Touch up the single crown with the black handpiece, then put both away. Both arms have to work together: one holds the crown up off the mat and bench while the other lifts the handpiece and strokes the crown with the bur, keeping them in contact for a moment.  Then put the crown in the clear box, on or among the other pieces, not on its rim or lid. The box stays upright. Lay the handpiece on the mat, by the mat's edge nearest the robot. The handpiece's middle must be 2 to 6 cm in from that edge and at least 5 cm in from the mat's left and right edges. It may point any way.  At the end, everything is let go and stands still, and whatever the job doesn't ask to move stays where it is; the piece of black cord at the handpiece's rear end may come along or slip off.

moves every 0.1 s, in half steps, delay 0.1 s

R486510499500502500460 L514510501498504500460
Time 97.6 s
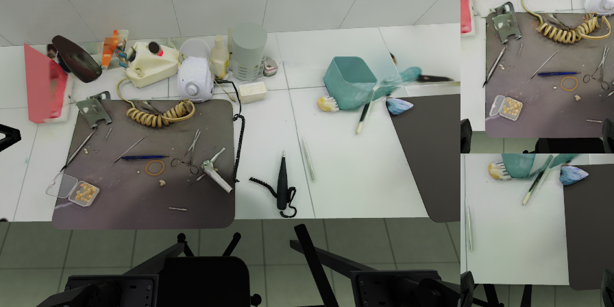C572 R609558276496588547600501507098 L420557274500588547600498503098

R472522497500502500460 L528520503496508502460
R435544495500506500469 L563542506492518503460
R410556489502510500487 L587554509491524507460
R394568485502516500494 L605566505487528507472
R394576485502524500500 L609570507487526509491
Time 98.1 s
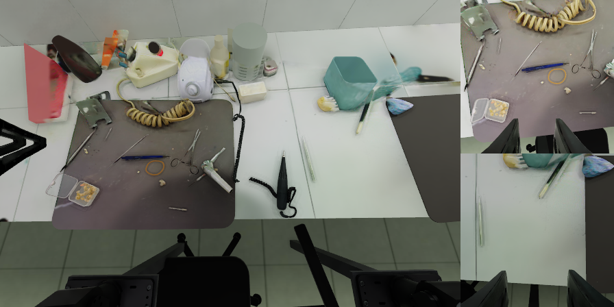C572 R595569275494590543599501511047 L433566274505591541599499489024

R396580489502528502500 L609574509485526510500
R398580490502532502500 L608580511483526510500
R397578493504532502500 L608586513483526510500
R393584495502532500500 L610586513483526510500
R393588497502532500500 L610588511483526508500
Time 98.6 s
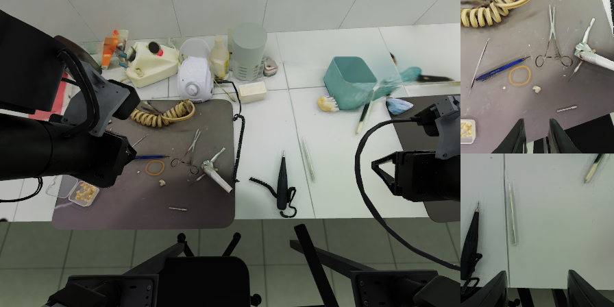C572 R569587271497591541600501507047 L458583276509596528593502464019

R393588497502530502500 L608592511483526508500
R397582499504528502500 L597590508485524508500
R403576498504526502500 L591588507487524507500
R418560500504522502500 L575572506488520505500
R428542503506520503500 L565558505490518503500
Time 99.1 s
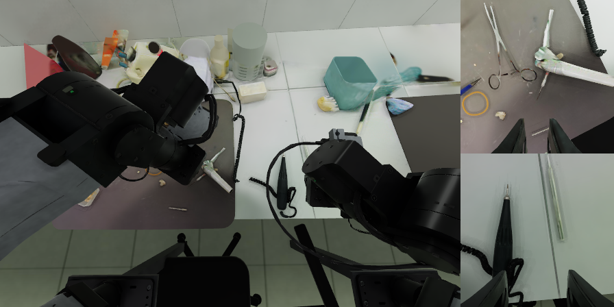C572 R547608268504593537600497496047 L479602277507599514585502447019

R441514512511516507500 L549534509496512500500
R450498517513512511500 L542514514502510496500
R464486520511508509500 L532496515503508494500
R474482519511506507500 L526488515505506493500
R478482518511504505500 L522488514505506493500
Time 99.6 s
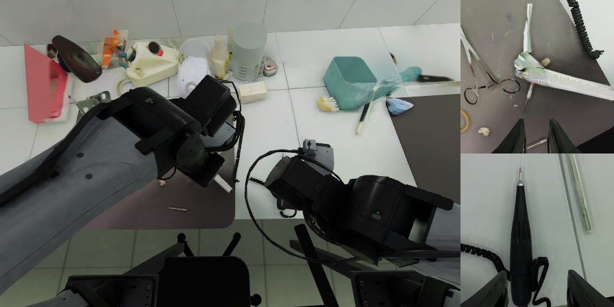C572 R540615267507593536599497489047 L484610276504600509582502442019

R480482516509502505500 L521488512506504495500
R480482516509500505500 L519488512504504496500
R480482516509500505500 L519488512504504496500
R485486512508500503500 L515492509504504496500
R491492509 L508496503
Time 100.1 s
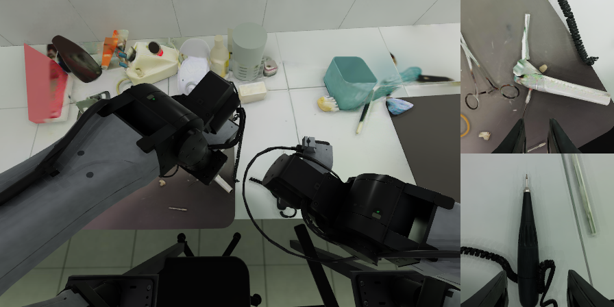C572 R538613269505592539599499488047 L486609278506599510581501442019

R496496504 L504498502
R498498504
hold
hold
hold
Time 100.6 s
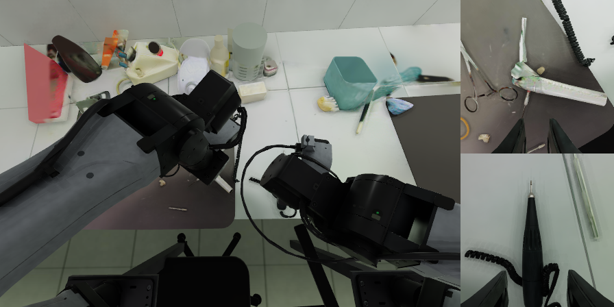C572 R537612270505591541599500488047 L487609278507599510580501441019

hold
L504506504496506504500
L511512507493512509500
L521532510482526520500
L529546511475540529500
L536556518471552535500
L536558520472558537500
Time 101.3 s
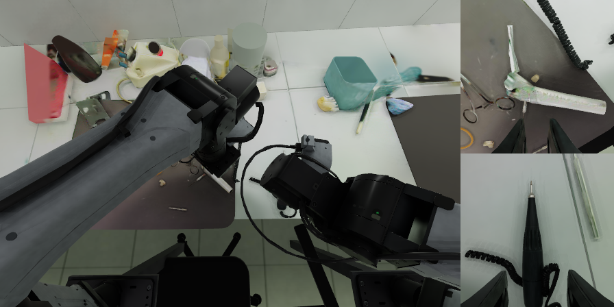C572 R537612270505591541599500488047 L492614280497600498571501430019

L524556520477554535500
L514556519481548532500
L495548511487534528500
L485544508494524523500
L478532500496516519500
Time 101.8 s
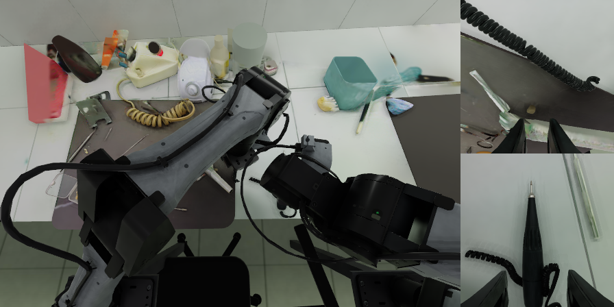C572 R537612270505591541599500488047 L498626282475596485548499412019

L478524498498512518500
L482518498496510517500
L483516496494508517500
L486512497495506513500
L488506499499504508500
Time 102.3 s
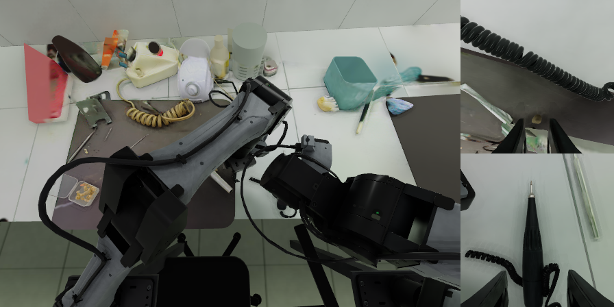C572 R537612270505591541599500488047 L496630282467593484542499409019

L490502499499502506500
L490502497499502506500
L490502497499502506500
L488502497499502508500
L490502497499502506500
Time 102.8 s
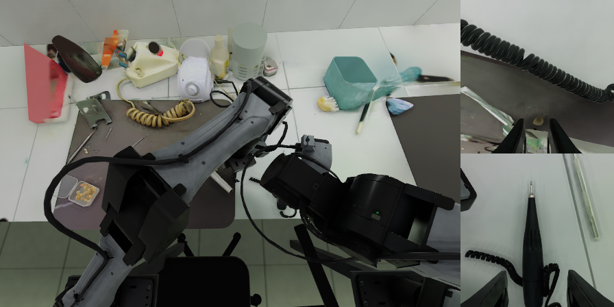C572 R537612270505591541599500488047 L495630282466593484541499409019

L494504499
L496504498
L498504498
L498504498
L498504496
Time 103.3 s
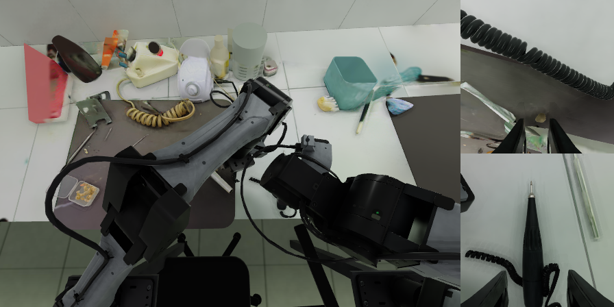C572 R537612270505591541599500488047 L494630282464592484541500409019

hold
hold
hold
hold
hold
hold
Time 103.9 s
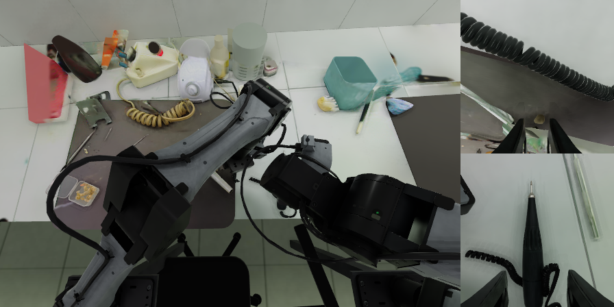C572 R537612270505591541599500488047 L494631282463592484541500409019

L502496502
L502496502
L502496502
L502500500500498500495
L500502498500496502495
L498504496500494502500
L497508494500492502500
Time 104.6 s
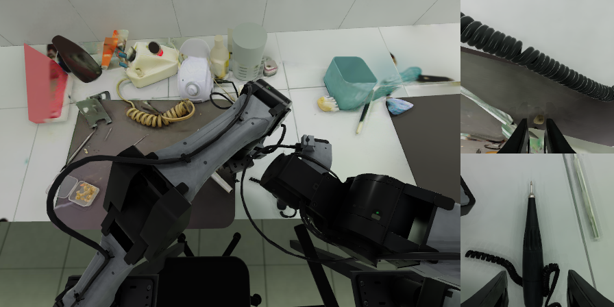C572 R537612270505591541599500488047 L494631282463592483541500409015

L493510493500494502500
L491510493
L491504493
L494496497
L494492499
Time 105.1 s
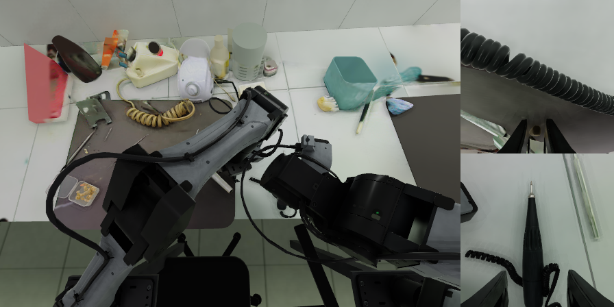C572 R537612270505591541599500488047 L492634280462591482541499409015

L496494498
L496494498
L496494498
L496494498
L498494500
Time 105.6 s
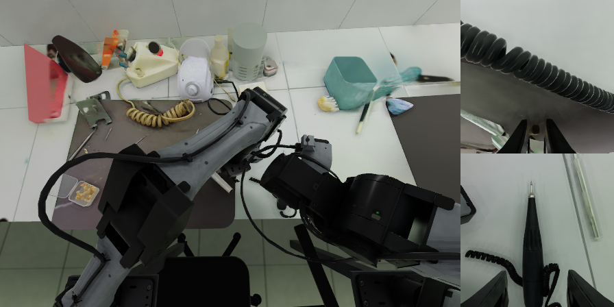C572 R537612270505591541599500488047 L492634280462591482541500409015

L498494500
L498494500
L498494500
L498494502
L500494502
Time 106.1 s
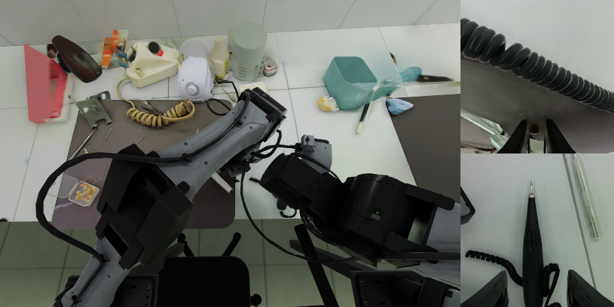C572 R537612270505591541599500488047 L492634280461591482542500409015

L500494502
L502494502
L502494502
L502494502
L502494502
L502494502
L502496502
hold
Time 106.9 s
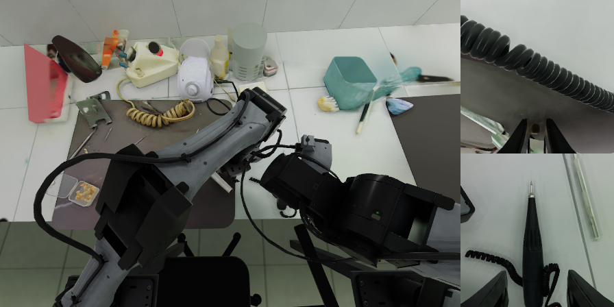C572 R537612270505591541599500488047 L492634280462591483542501409014

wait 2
L498498502
hold
L496498502
L496498502
L496500502
L496502502
L496502502
L496502502
L496502502
L496502500
hold
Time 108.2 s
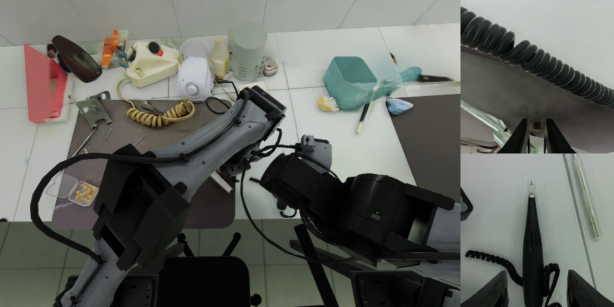C572 R537612270505591541599500488047 L492633280463591483543501410014

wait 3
L500502500
L500502502
L500502500
hold
L500502500498500500493
L500502500498500500493
hold
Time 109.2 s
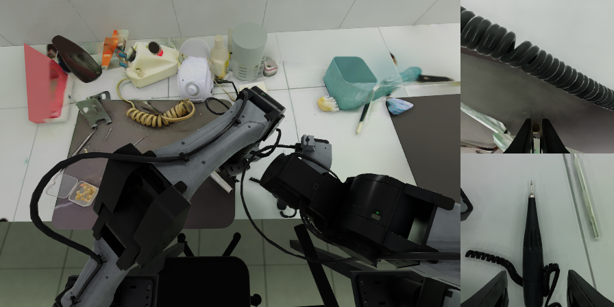C572 R537612270505591541599500488047 L492634280463591483543501410007

hold
hold
hold
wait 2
L502504502
L502504502
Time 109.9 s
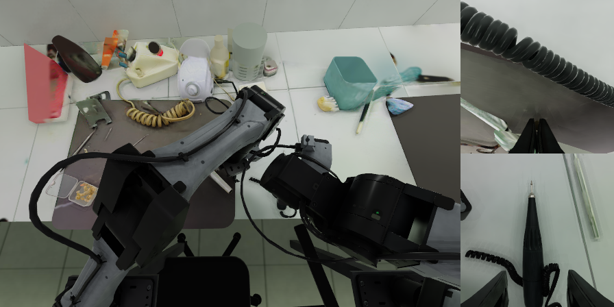C572 R537612270505591541599500488047 L491633280463591483543500410005

L500506500
L498508498
L498508498
L498508498
L498508498
L498506498
L500504498
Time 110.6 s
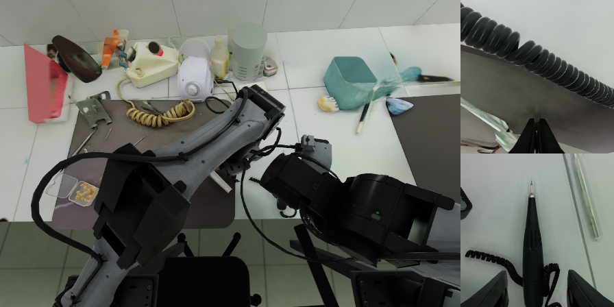C572 R537612270505591541599500488047 L492633280463591483543500410005

hold
hold
L500502498500500500509
L500502498500500500509
L500502498500500500505
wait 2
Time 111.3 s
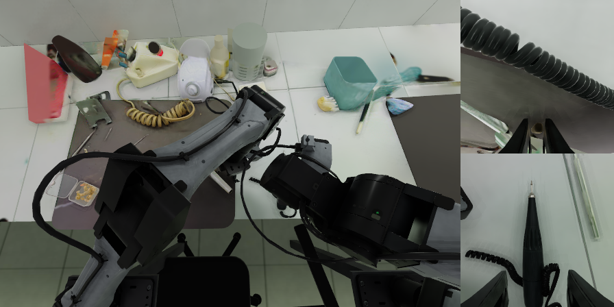C572 R537612270505591541599500488047 L492634281463591483543500410013

hold
L496500496
L496500496
L496498498
L500500500
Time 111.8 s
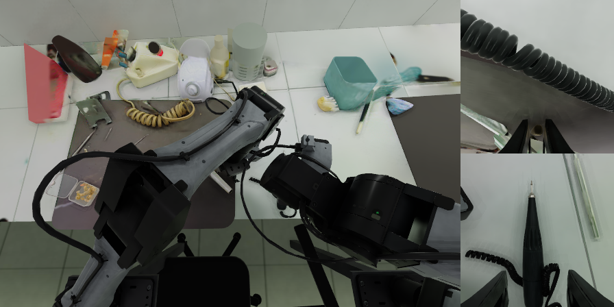C572 R537612270505591541599500488047 L491634280463591482543500410013

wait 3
L500500500
L500498500
L498498498
L496498496
L492498497
L489498493
L489496493
L489496495
L492496497
L494496499
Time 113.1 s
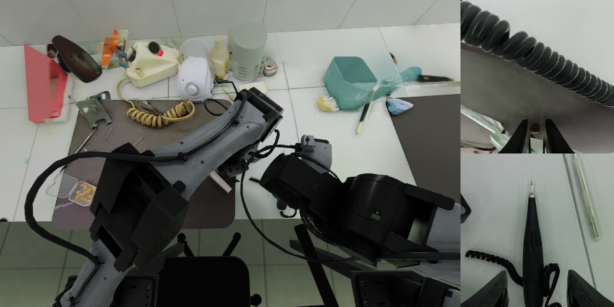C572 R537612270505591541599500488047 L491634279462591482543500410013

L494496499
L494496499
L494496499
L496496500
L496496500
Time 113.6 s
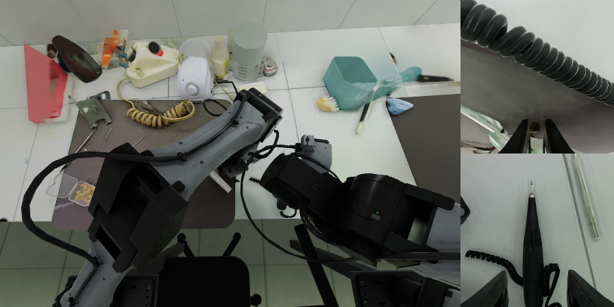C572 R537612270505591541599500488047 L490634279462591482543500410013

L496496500
L496496500
hold
hold
hold
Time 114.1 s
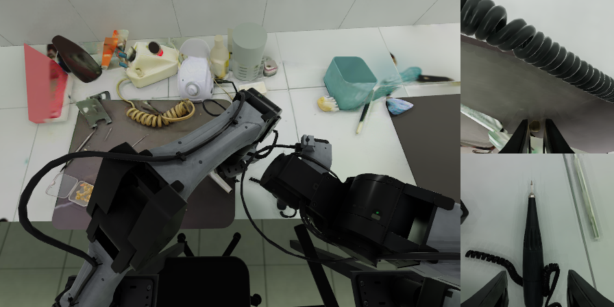C572 R537612270505591541599500488047 L490634279462591482543500410013

hold
L500496502
L498498502
L498498502
L498498502
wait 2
L500498502502500500494
L500498502502500500494
hold
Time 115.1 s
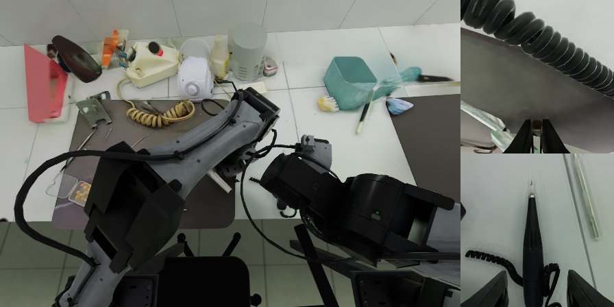C572 R537612270505591541599500488047 L489634279462591482543500410009

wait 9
L506498501
L508498503502500498500
L517498510503500494500
L526498513503500494500
L532498517505500491500
L536502520505500491500
L528512513501500494500
L523518508
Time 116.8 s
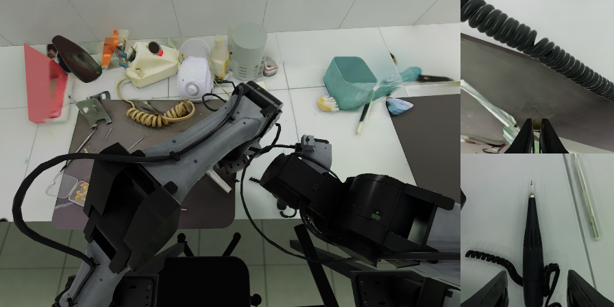C572 R537612270505591541599500488047 L492631283467593486543502410008

L514524501
L512524499
L510522497496500502511
L508522495496500502511
L508520495496500502506
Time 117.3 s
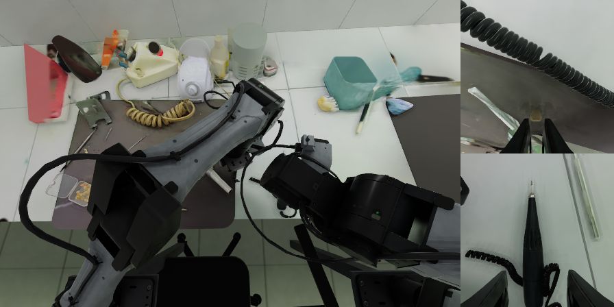C572 R537612270505591541599500488047 L494631284469594487543502410015

L508520495
L508518495
L506512495
L504504498
hold
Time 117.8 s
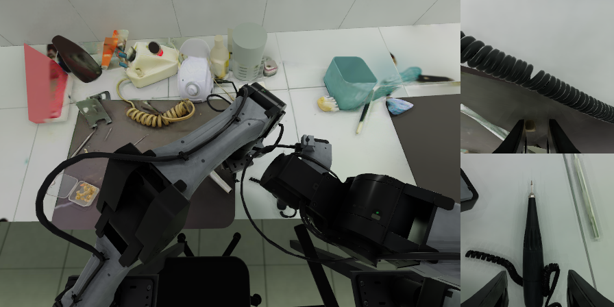C572 R537612270505591541599500488047 L495634283468593485543501410018

R500508502500500500495 L498498500501500494500
R499516506500500500495 L498498500505500489500
R500540516 L494494497508500481500
R502564520 L491494495511500471500
R512580517495498492500 L491494493512502465500
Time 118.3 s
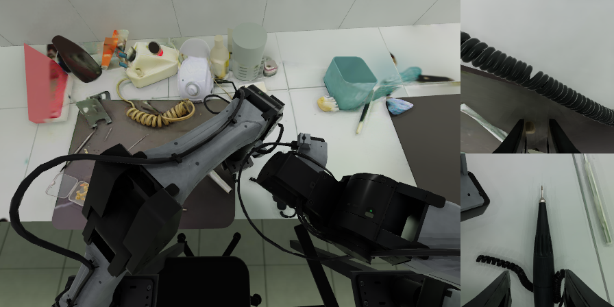C572 R534614272501590543599504488042 L496634283474596490543503410018

R521586512493498491500 L483494490510502465500
R521574506493496491500 L481496488507502469500
R520564502493496491500 L481496488503502476500
R520554498493498493500 L481498488500502484500
R520548496493498493500 L481498488499502490500
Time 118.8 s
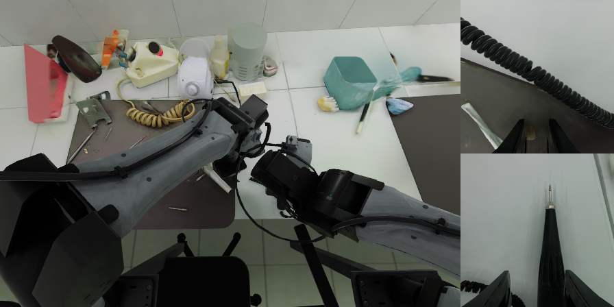C572 R533626276502590543599503489042 L496634283496600500544502410018

R521538494495498492500 L481500490
R519532494495498494500 L481500490
R519526494495500494500 L481500492
R519522492495500494500 L481500492
R519522492493500493500 L481500492
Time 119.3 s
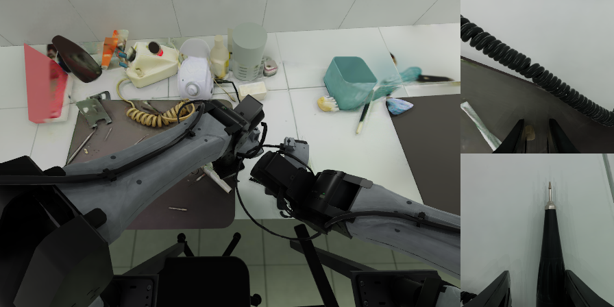C572 R534629276502590543599503489042 L496635283499600500544501410018

R519522492493500493500 L481500492
R519522492495500494500 L481500492
R517518490495498494500 L483500494
R510510495 L490500497
L494500499
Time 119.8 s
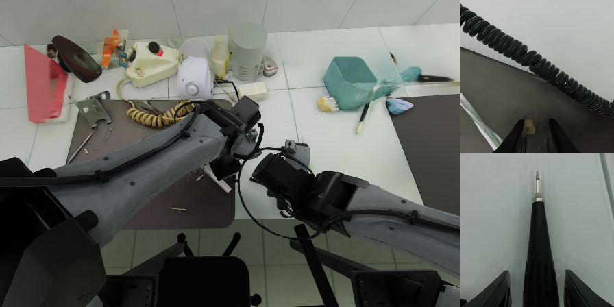C572 R536632275504591540599500489042 L495635282499600499543500410018

hold
hold
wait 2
L496498504
R500504500 L496496504
R502506500 L495498507
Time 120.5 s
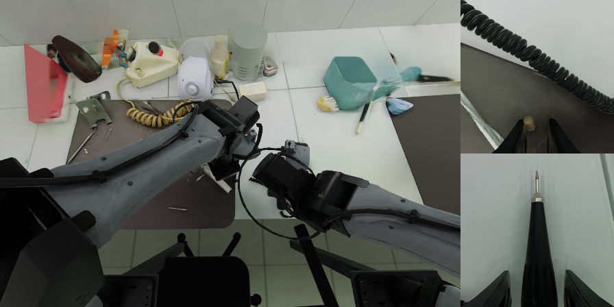C572 R536632275504591540599500490042 L494634282499600499543499410018

R504508500 L495498509
R504506500 L495498507
R502504500 L497498506
L500498504
L500498504
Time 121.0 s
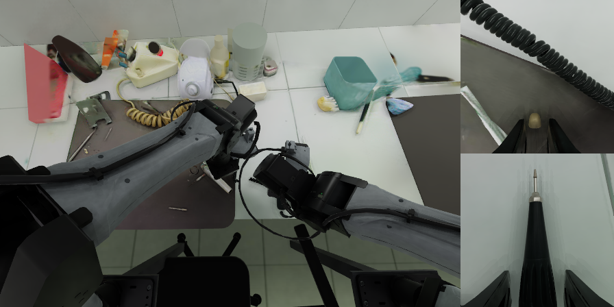C572 R537633275504591540599500490042 L493634283500600499543499410018

R500502500500500500460 L500498504502500502488
R500502500500500500460 L500498504502500502488
R500502500500500500476 L500498504
R500502500500500500475 L502498504
R500502500500500500475 L502498504
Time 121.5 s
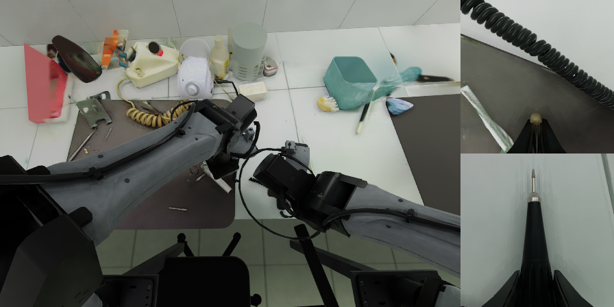C572 R537633275504591540599500490025 L493634283499600499543499410006

L502498504
L504498504500500500507
L504498504
L504498504
L507498505
L507498505
L504500504
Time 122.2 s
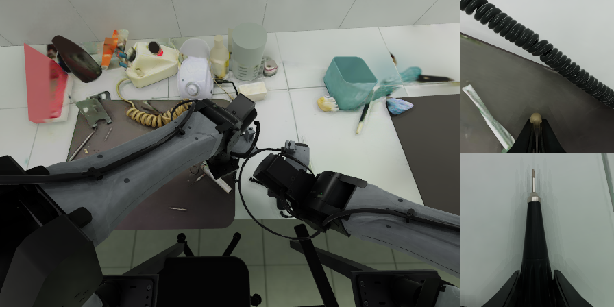C572 R537633275504591540599500490025 L493634283499600500543500410006

hold
L500506496
L500504498
hold
hold
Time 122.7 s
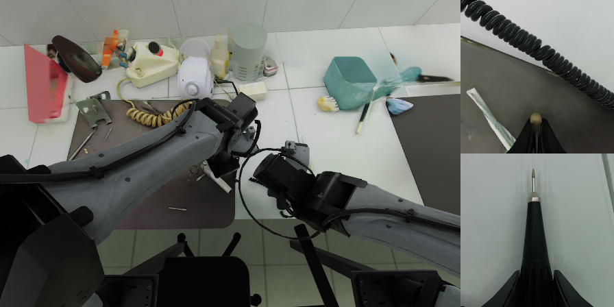C572 R537633275504591540599500490025 L493634284499600500543500410006

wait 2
R502494498 L500492500
R500484500 L500486500
R502462500 L502468502
R502440500 L504450504
R499424506509480505490 L513432505503496492500
R490408517522460516490 L523418508503492486500
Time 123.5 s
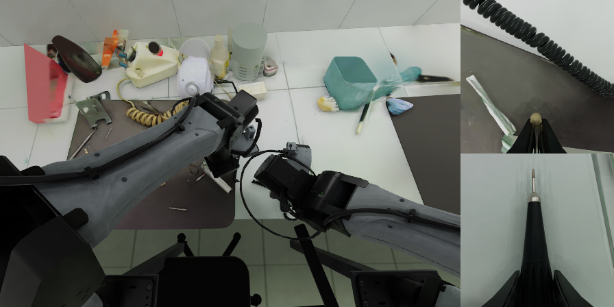C572 R539633273508592537599495491025 L493631282497600497543498410006

R490398521530438521490 L543402508497482472500
R503404514532426515490 L561388510494472460500
R507416507533418509490 L573390509489464453500
R506422503533414507490 L577398506485462451500
R496424500533410507490 L576414500483462453500
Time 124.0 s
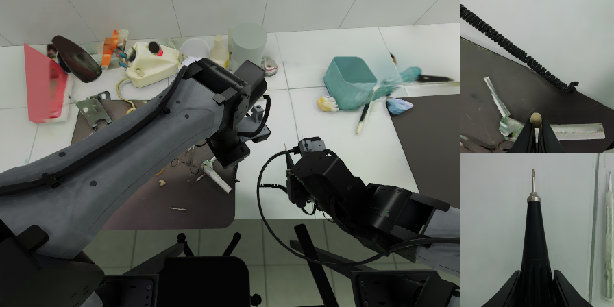C572 R541622276481585550596506527025 L501616284512599493553487416006

R486426499535408508490 L574430498481464456500
R461432496529424509490 L562448494480468464500
R445440492523440508490 L554456492481474468500
R439446490517458508490 L542468496485480475500
R441448496513470509490 L534478496488486481500
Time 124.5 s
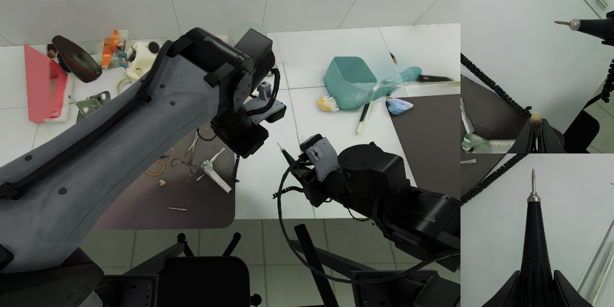C572 R540616277458578547577502564025 L513605285535593489563468429006

R448450501511480511490 L522484498493490487500
R448448505511484513490 L516490498495494490500
R455442511511488513490 L512492499497496492500
R459442512511490513490 L510494499497498494500
R463442512511492513490 L508494499497498494500
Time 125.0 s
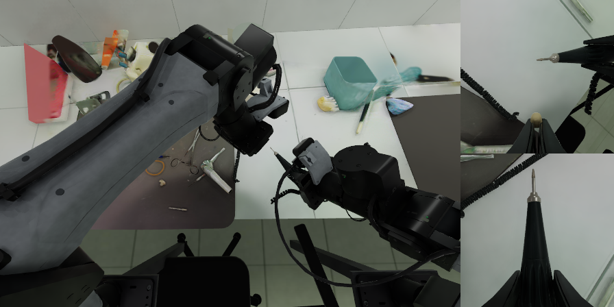C572 R538617275455578544571501570025 L515603284539591488565463434006

R465444510511492513490 L508494499497500494500
R465442510511494513490 L508494499
R465444510511494513490 L506496501
R471450509509494511490
R481462506507496509490
